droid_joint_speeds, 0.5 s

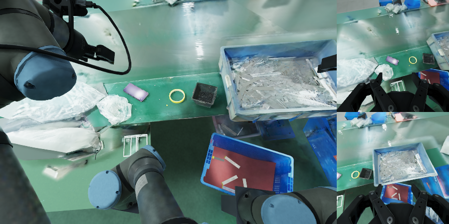R joints -74 -53 -112 -78 82 15, 371 -354 419, 50 -2 -87, -2 -100 1, 88. L joints -47 -53 -111 -86 72 42, 371 328 413, 48 -2 -88, -4 -100 0, 88. Camera 27 32 775, 44 12 -89, 13 -99 -7

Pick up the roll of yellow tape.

[0.00, 0.00, 0.00, 0.00, 0.00, 0.00, 0.00, -0.57, -0.28, -0.11, 0.27, 0.35, -0.74, 0.64]
